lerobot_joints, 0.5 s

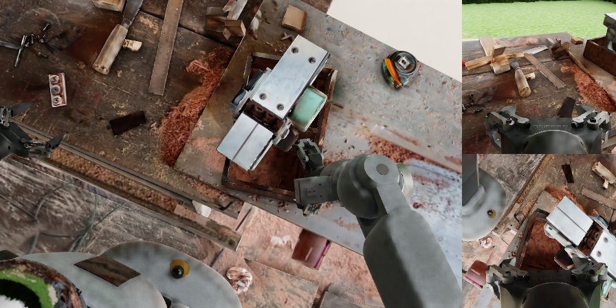R joints -111 -30 67 116 30 -1 -53, 394 -193 235, 10 38 -92, 82 49 29, 98. L joints 128 -73 -74 -137 -28 30 32, 304 329 160, 80 -24 -55, -28 -96 2, 102. Camera 142 -178 1371, 20 10 -97, 43 -90 0
{"right_j1.pos": -111.4, "right_j2.pos": -29.8, "right_j3.pos": 67.3, "right_j4.pos": 115.7, "right_j5.pos": 29.6, "right_j6.pos": -0.6, "right_j7.pos": -53.1, "right_grip.pos": 96, "left_j1.pos": 128.1, "left_j2.pos": -72.5, "left_j3.pos": -74.1, "left_j4.pos": -136.8, "left_j5.pos": -28.5, "left_j6.pos": 30.1, "left_j7.pos": 31.9, "left_grip.pos": 100}

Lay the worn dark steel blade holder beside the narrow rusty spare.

{"right_j1.pos": -117.9, "right_j2.pos": -54.0, "right_j3.pos": 74.9, "right_j4.pos": 103.8, "right_j5.pos": 25.8, "right_j6.pos": 15.0, "right_j7.pos": -60.5, "right_grip.pos": 95, "left_j1.pos": 128.1, "left_j2.pos": -72.5, "left_j3.pos": -74.1, "left_j4.pos": -136.8, "left_j5.pos": -28.5, "left_j6.pos": 30.1, "left_j7.pos": 31.9, "left_grip.pos": 100}
